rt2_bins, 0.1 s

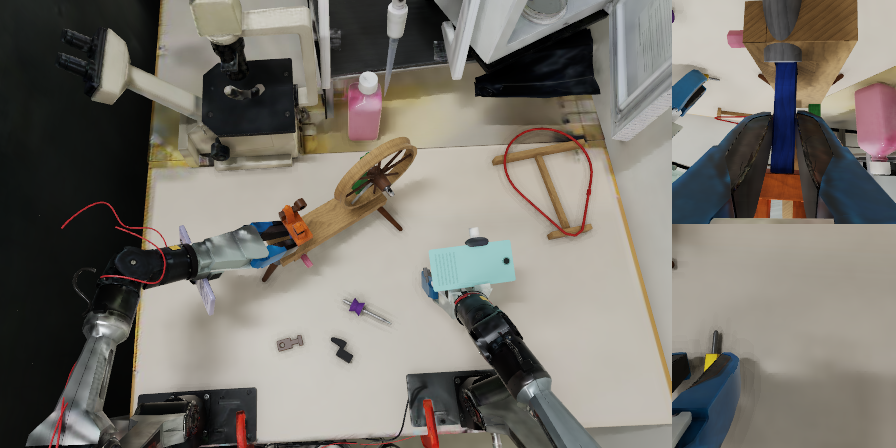R 244 -243 28, 60 3 -80, 4 -100 -1, 30. L 310 52 157, 31 -71 -64, 90 43 -5, 15. Camera 46 -24 984, 32 -1 -95, -7 -100 -1

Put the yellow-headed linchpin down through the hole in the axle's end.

0 129 129 127 128 128 128 198 128 128 128 128 128 128 255
